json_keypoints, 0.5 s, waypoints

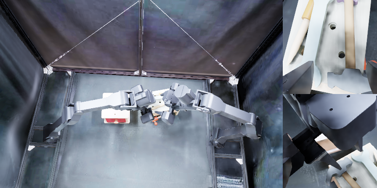R 102 -119 315, 22 74 -64, 96 -29 -1, 86. L 139 -69 212, 33 -48 -81, -91 -37 -15, 45. Camera -291 -33 1326, 40 0 -92, 3 -100 1
{"right": {"points": [75.8, -206.9, 392.1, 51.4, -103.3, 315.4, 152.8, -134.0, 314.8]}, "left": {"points": [98.9, -11.2, 310.0, 109.1, -80.7, 207.4, 168.5, -56.5, 217.4]}}

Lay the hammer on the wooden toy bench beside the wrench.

{"done": true}
